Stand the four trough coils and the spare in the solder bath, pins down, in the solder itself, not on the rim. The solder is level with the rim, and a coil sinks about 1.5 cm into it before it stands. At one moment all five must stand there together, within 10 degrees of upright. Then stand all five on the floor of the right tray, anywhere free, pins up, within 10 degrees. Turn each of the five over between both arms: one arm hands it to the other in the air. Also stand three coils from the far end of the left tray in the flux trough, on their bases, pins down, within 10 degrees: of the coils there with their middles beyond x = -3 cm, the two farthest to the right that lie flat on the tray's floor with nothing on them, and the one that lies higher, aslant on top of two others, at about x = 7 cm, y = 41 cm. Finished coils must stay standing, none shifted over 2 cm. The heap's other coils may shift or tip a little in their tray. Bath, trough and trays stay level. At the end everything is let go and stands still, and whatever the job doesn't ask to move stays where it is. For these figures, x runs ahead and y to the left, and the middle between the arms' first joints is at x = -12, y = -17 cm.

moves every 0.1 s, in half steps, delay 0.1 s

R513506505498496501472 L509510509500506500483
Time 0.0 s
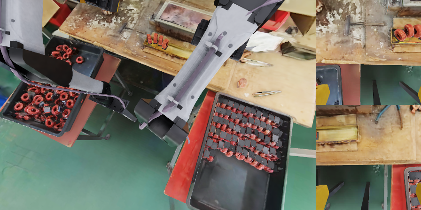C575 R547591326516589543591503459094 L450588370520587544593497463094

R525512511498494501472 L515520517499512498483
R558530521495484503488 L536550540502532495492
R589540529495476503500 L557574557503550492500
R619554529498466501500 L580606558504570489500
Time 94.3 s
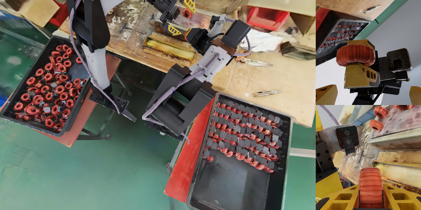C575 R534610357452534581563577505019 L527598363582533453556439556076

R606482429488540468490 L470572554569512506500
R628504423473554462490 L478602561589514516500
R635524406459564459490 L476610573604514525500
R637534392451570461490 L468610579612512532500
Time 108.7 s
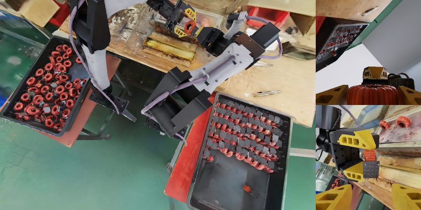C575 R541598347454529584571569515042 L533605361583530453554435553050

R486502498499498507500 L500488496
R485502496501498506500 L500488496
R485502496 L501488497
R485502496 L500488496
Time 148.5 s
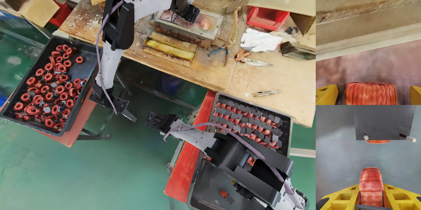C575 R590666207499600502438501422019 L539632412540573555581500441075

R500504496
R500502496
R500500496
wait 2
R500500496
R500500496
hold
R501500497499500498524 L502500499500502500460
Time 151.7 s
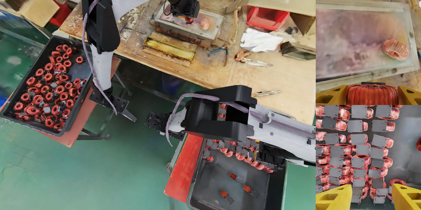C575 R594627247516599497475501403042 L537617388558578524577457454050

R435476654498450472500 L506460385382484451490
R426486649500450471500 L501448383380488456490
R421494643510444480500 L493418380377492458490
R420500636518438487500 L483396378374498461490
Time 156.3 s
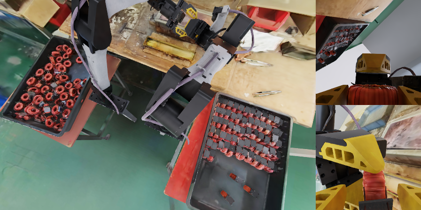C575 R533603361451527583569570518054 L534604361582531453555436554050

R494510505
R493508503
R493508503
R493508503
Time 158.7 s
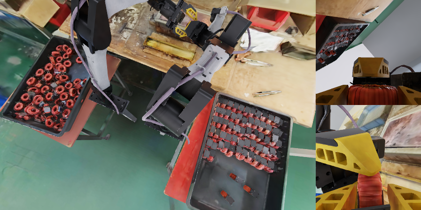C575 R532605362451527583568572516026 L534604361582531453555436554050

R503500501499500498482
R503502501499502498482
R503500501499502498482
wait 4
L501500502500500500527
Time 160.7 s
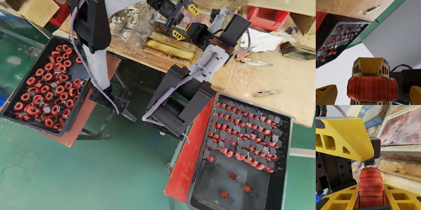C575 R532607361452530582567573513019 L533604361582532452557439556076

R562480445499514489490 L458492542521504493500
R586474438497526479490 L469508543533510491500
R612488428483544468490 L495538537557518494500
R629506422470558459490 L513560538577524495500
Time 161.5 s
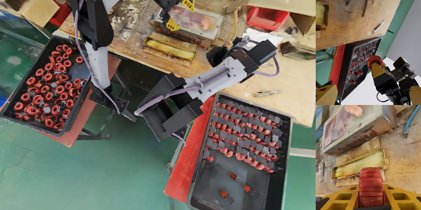C575 R558617335492562578566562457019 L529603369578551464557418508076

R602526336436574470490 L543566559612534514500
R586522324434572476490 L543562564613534516500
R567516312433572480490 L543552568615534519500
R553510306434572482490 L544544570615532524500
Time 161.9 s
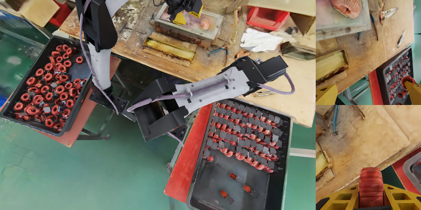C575 R570624314519582554551539424019 L535606373574565483555427459076

R546500304441572492490 L544536570611530526500
R543500304447572500490 L542532571607526530500
R547498306462572509490 L539546566589520529500
R553492310475572512490 L540562563571514529500
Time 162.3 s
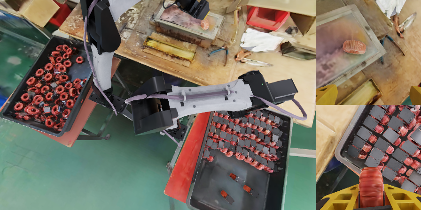C575 R576628282531594514516509402019 L544606381569571514547471417076

R540496311485570516490 L535582552545506525500
R529500315492568517490 L534596544526502523500
R506504319497566517490 L526584532515500517500
R493508318499564516490 L520570524509500515500
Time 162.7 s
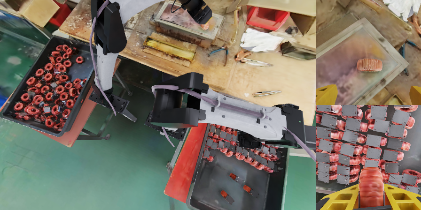C575 R581630252521598498476504403019 L550613387565571527544494410076

R473512323500562515490 L512546516507500510500
R459514325503560516490 L510532511505502506500
R440516334505558515490 L509526509504502505500
R430520339505556515490 L506528508503500507500
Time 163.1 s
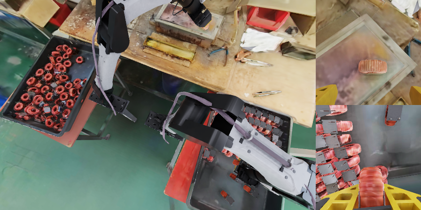C575 R576634224508600498443503418019 L551616388564571528544496410076

R428534364505548511490 L506528508503500507500
R431550384504540509490 L506528508503500507500
R449572424502526508490 L506528508503500507500
R469588448498516505490 L506528508503500507500
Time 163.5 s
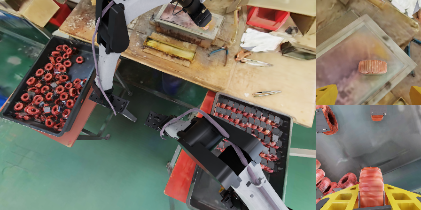C575 R565642204501600503422503437019 L551616388564571528544496410076

R475592479501508506490 L506526508503500507500
R473590499504506509490 L505526506503500505500
R475566498503504507490 L503524503
R479542497501504506490 L502518504
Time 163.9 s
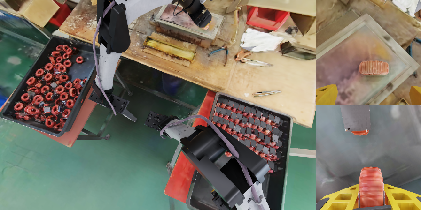C575 R563655201501600503420503440019 L551616389563572529544497410076

R486516489 L501518502
R491500486496504502490 L501518502
R491498486 L501518502
R491498485 L501518502
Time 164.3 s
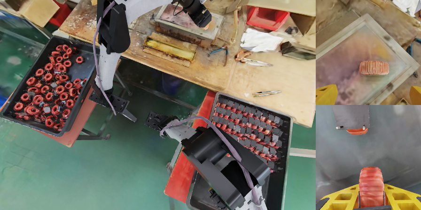C575 R563659202500600504420503440019 L551616389563572529544498410076

R491498485 L501518502
R491498485 L501520502
R491498485 L500520500
R491498485 L499520498
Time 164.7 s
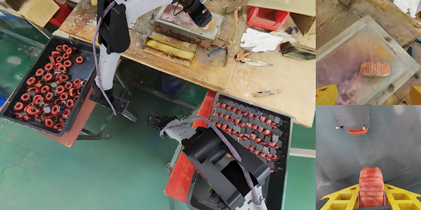C575 R562659202500600504420503440019 L551616390563571530544499410076

R493498485 L499518498
R495498489 L499516498
R498498492 L499518498
R501498493 L499518498
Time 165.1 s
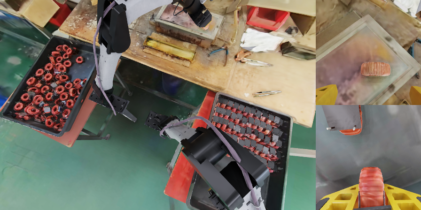C575 R561659201500600504419502441019 L551617390563571530544499410076

R501498493 L499518498
R501498493 L501518497
R501498493 L499518498
R501498493 L499516498
R501498493 L499514498
R502498495 L499512498
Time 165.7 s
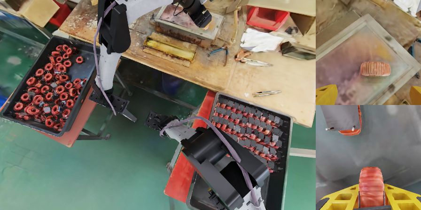C575 R561659200499600503419502441019 L551617390563572530544499410076

R502498495 L499512498
R502498495 L499512498
R502498495 L499512498
R502498495 L499512498
R502498495 L499512498
R503498497 L499510498
L499510498
L499510498
L499510498
L499510498
L497510499
L497510499
L497510499
L499508498
L497508499
L497508499
L499508498
L499506498
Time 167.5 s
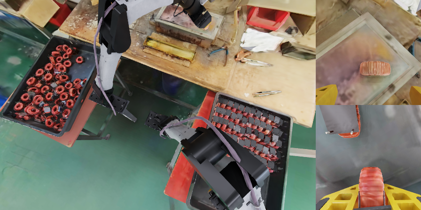C575 R561659200500600503419501441019 L551618389563572530544499410076

L499506498
L499506498
L499504498
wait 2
R500512500 L504512498
R500522500 L505522497501496502500
R497534503 L513534499
R492544510 L519540502
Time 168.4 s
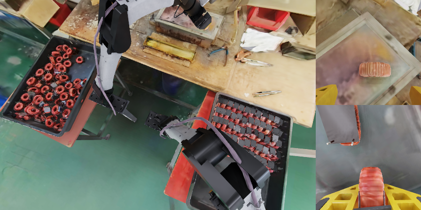C575 R563660198501600501419501441019 L552619390563572530544499410076

R486544517507498506490 L525544511
R482540524508498507490 L531546519496496500500
R483528521507498506490 L529528520
R485520520506498504490 L527502516499496494500
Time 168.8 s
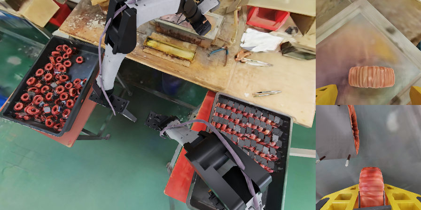C575 R563664197501600500419501441019 L556630390560575529544500410076

R485518520506498504490 L521478512503496492500
R483518521506498504490 L518474509503496492500
R483516521507500506490 L512478508501496493500
R485516520507500506490 L510480507501496493500
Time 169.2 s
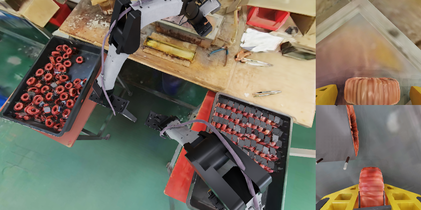C575 R563665197502600500419501441019 L558632391560575529544500410076

R485514520506498504490 L510480507501496493500
R485514520506498504490 L510480507501496493500
R485514520506498504490 L509482505499496494500
R485514520506498504490 L509482505500496496500
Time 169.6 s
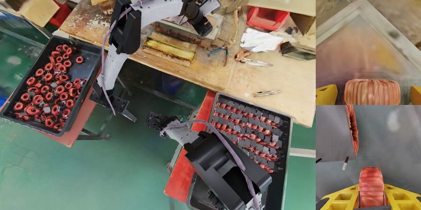C575 R563665197501600500419501441019 L558632391560574529544500410076

R485514520506500504490 L507482506500496496500
R490508516 L507482506500496496500
R492506512 L506480504499496494500
R491506513 L506480504499496494500
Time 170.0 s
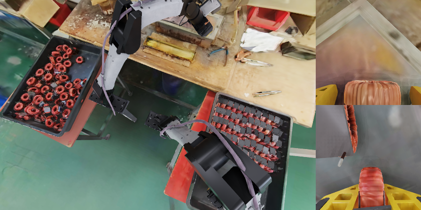C575 R563666198501600501419501441019 L558632392560574530544500410076

R492506512 L506480504499496494500
R492506512 L506480504500496496500
R492506512 L506480504500496496500
R492506512 L506482504
R492506512 L503486503
R493504510 L503488503
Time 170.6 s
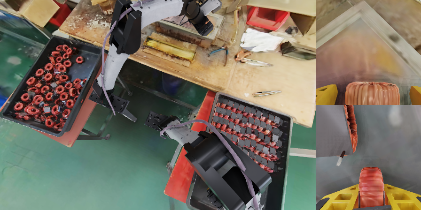C575 R562666199500600501419501441019 L559631392560574530545500411076

R496502506 L503488503
R497500503 L503488503
R497500503 L503488503
R497500503 L503488503
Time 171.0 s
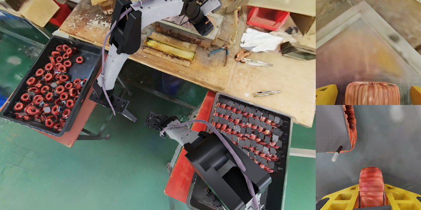C575 R562667199500600502419501441019 L559631392561574530545500411076

L502490504
L501496502
hold
hold
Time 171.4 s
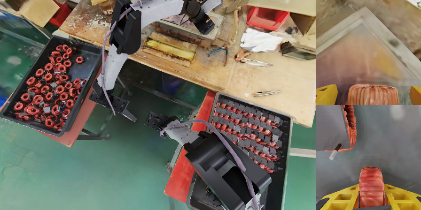C575 R562667200500600502419501441019 L559629392561573531546500411076

hold
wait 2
R500498500500500500524 L498500501500500500460
R500498500500500500524 L498500501500500500460
R501498497498500501518 L500500500500500500460
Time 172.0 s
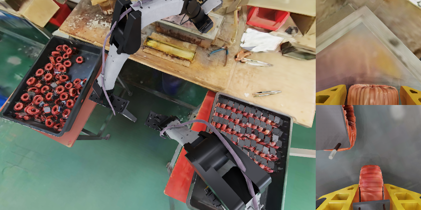C575 R561667200499600502419501441024 L559630392561573531546499411056

L500500500500500500463
L500500500500500500465
L498500501500500500465
L498500501500500500465
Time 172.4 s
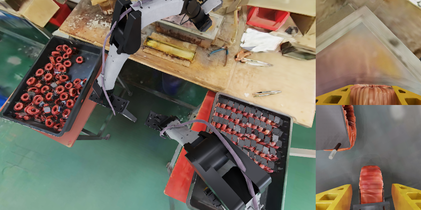C575 R561667200499600502419501441042 L559630392561573531546499411036

hold
R502496499
R502484499
R501472497
R504440494 L499492498
R510410484494498496500 L499484498
R522372476489498490500 L495456489
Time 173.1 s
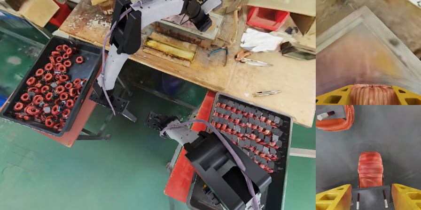C575 R559664202495600507419501441042 L559630392561573531546499411036

R527354477486498489500 L494430483
R541358503485488487500 L490394460504500494490
R554370526483480486500 L484364437505500491490
R575400571482466484500 L473356418492498484490
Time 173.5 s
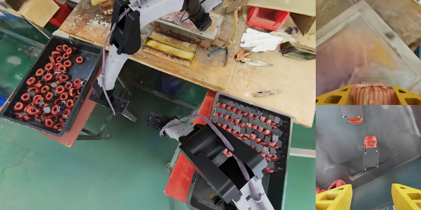C575 R561644202497600505420501439042 L557627390556577530547500412036

R591422601480454481500 L465344395479496474490
R586442628484448479500 L474368393453492460490
R572460645487446482500 L476416414431482457490
R555470653489446481500 L470474430406474464490
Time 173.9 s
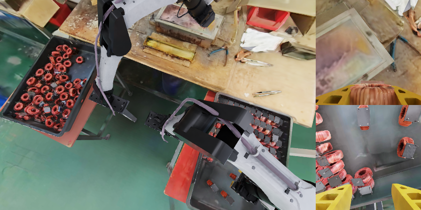C575 R575632220507600496440501420042 L553611377562575524551485415036

R545474658490444478500 L466504445391468469490
R527474662491444476500 L463492449383466471490
R514474663493442475500 L462466443382466469490
R493478664495442476500 L464440437382468469490
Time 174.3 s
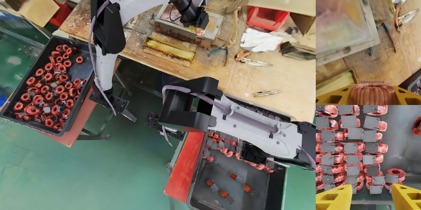C575 R582628247521598495471501404042 L547618372567575497562443447036

R481484663497440475500 L461428434381470471490
R465490657507438481500 L455410432377476473490
R456492653514434487500 L447398430375482474490
R449494652527426501500 L446390430383488477490
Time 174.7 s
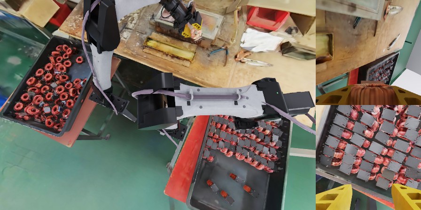C575 R578625275533594504508502400042 L541615366575560472563422502036

R443494657538416511500 L445384433391494478490
R430482658551410520500 L454394444415500478490
R424468663562404524500 L460406452435504479490
R424440665574404523500 L479442474464502488490
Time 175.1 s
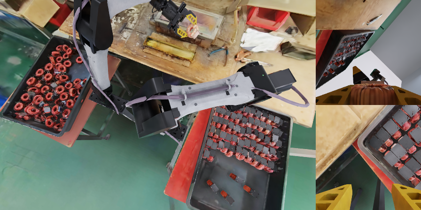C575 R568625296518593531545520413042 L535607361581537455557432546036

R422418664584404520500 L492474493483498497490
R416392656594410518500 L494480496494498496490
R414376648603414518500 L494480496497500495490
R423368633604430516500 L493482494497502495490
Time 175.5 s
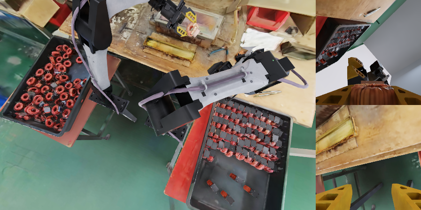C575 R556617318483576563570555454042 L535605361582533452556436553036

R433366622603442514500 L493482494497502495490
R438386604585458511500 L493482494497502493490
R443406590569470510500 L494482496498502492490
R446434574547482511500 L494482496497502493490
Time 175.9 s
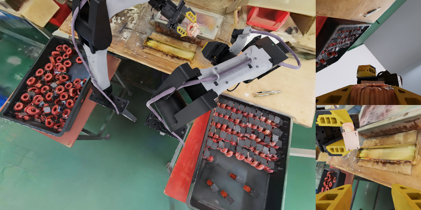C575 R546603336458543580574567502042 L535605361582533452556437553036

R437458554525488521500 L494482496498502492490
R442472531510492526500 L494482496498502492490
R454482519501494526500 L494482496498502492490
R480498509497500521500 L494484496497502495490
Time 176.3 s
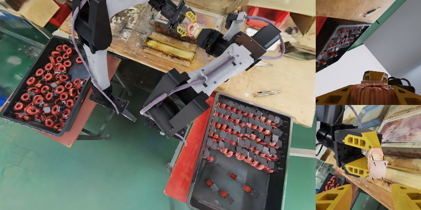C575 R540598346454530583574565518042 L535605361582533453556437553036

R495510504494502516500 L494484496497502495490
R498508501496502511500 L494484496499502494490
R498504501498500505500 L494484496497502495490
L494484496497502495490
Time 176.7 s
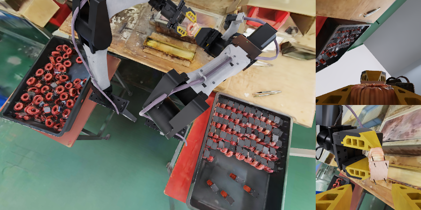C575 R540599347453529583570570515042 L535605361582533453556437553036

L494484496497502493490
R496500502 L494484496498502492490
R496500502 L494484496497502493490
R496500500 L493484494497502495490
